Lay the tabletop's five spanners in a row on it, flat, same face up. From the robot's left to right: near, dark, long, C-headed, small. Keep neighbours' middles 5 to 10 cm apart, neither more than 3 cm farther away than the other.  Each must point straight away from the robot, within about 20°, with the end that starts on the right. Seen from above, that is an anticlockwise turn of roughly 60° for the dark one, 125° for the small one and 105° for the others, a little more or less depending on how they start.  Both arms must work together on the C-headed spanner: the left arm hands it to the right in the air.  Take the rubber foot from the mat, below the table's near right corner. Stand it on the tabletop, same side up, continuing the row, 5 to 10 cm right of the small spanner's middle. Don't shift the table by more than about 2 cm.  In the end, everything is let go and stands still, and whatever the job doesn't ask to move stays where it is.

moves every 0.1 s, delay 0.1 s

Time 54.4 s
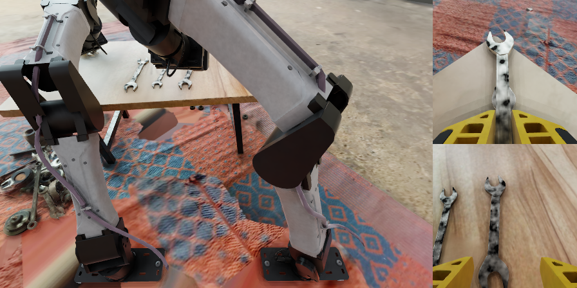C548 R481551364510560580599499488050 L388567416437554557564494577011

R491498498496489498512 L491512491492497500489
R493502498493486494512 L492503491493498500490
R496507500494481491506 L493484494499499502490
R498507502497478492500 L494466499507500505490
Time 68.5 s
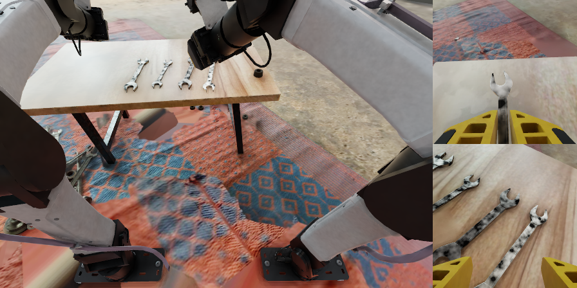C548 R493550369459556572577478560052 L423547394491539592599516503008

R488491492514450494500 L587492456507565523492
R487491492515450495500 L586491453509566522492
R485492494515451496500 L584490453511564521492
R486490496515452497500 L582485454513564519492
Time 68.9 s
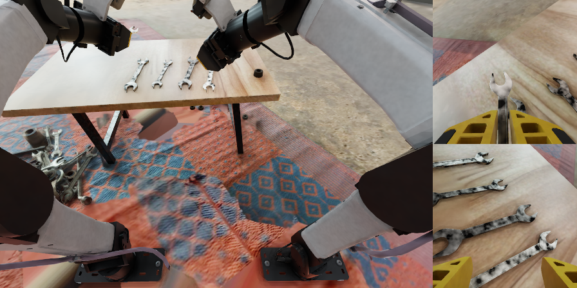C548 R492551371435554554543468584052 L448548381542542581577532444008

R488485495515455499500 L572476459517557516492
R490481495516459501500 L561476467518551513492
R491479495516464503500 L546485476515540511492
R493480496516468504500 L536489483514533508492
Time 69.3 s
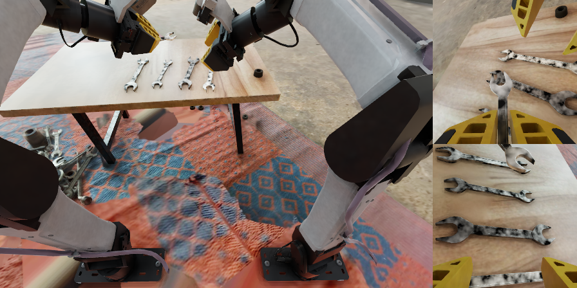C548 R490551371422555530508461592052 L469543368573545552532544416008

R493482496514474505500 L523492490512522506492
R492483497512479505500 L514494494510515503492
R487484495510485505500 L505498498506507502492
R481484494508489505500 L500502501502502502492
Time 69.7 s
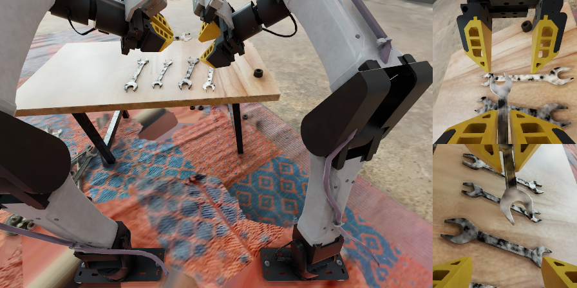C548 R488549372417553518490454588052 L474541366579545542515553416008

R476485491506493505500 L499504502
R471485490504494505500 L498505503498499501492
R475489490501496504500 L498505503
R482491492499498503500 L498505502
